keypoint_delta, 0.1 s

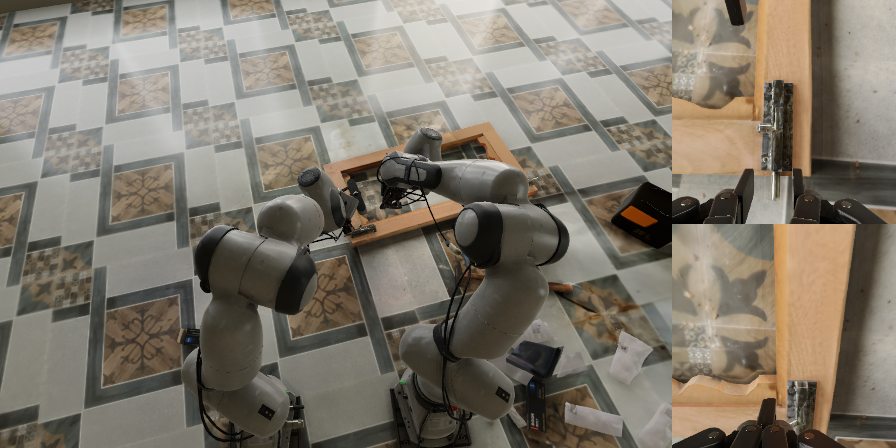R 145 1127 709, -30 95 -9, 29 0 -96, 0. L 24 1134 639, 33 94 10, 30 0 -95, 32. Camera 1244, -2 87 49, 100 2 0

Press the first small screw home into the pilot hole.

R500503500499500504501500495 L500502501498501505500501496
